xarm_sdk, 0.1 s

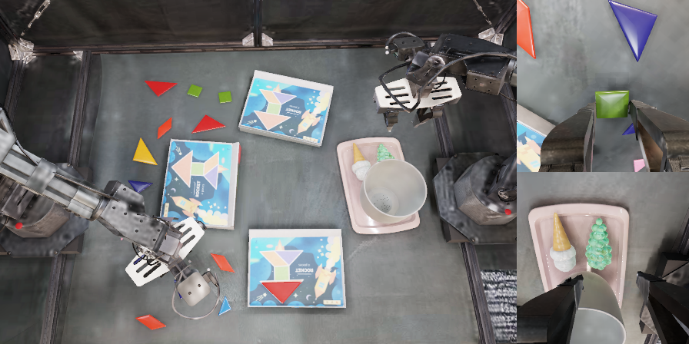R 127 -281 143, -2 -2 -100, 9 -100 2, 45. L -110 193 31, 1 4 -100, -64 77 2, 28. Camera -279 25 918, 37 -1 -93, -3 -100 0
right.set_servo_cartesian([126.7, -281.2, 143.1, 179.0, 1.4, 5.0])
right.set_gripper_position(619)
left.set_servo_cartesian([-109.7, 193.0, 31.0, 178.7, 2.1, -140.0])
left.set_gripper_position(389)

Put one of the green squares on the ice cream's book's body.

right.set_servo_cartesian([126.7, -281.2, 143.0, 178.9, 1.5, 5.0])
right.set_gripper_position(624)
left.set_servo_cartesian([-115.4, 164.3, 75.3, 179.2, 0.6, -148.1])
left.set_gripper_position(240)
